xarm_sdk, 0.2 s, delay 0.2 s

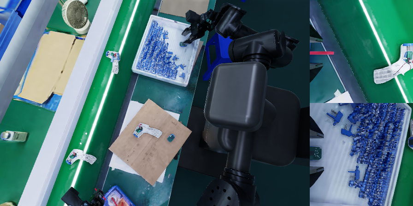R 227 -477 98, 55 17 -81, 30 -95 0, 48. L 443 451 105, 23 -11 -97, -44 -90 0, 35. Camera 240 143 1005, 6 -22 -97, -96 -26 0
right.set_servo_cartesian([226.8, -477.1, 98.3, 180.0, -35.5, 17.4])
right.set_gripper_position(379)
left.set_servo_cartesian([442.8, 450.6, 104.6, -179.9, -14.6, -26.3])
left.set_gripper_position(275)

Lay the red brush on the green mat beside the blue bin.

right.set_servo_cartesian([226.8, -477.0, 98.3, 180.0, -35.5, 17.4])
right.set_gripper_position(383)
left.set_servo_cartesian([448.3, 446.9, 70.6, -180.2, -14.2, -26.1])
left.set_gripper_position(237)
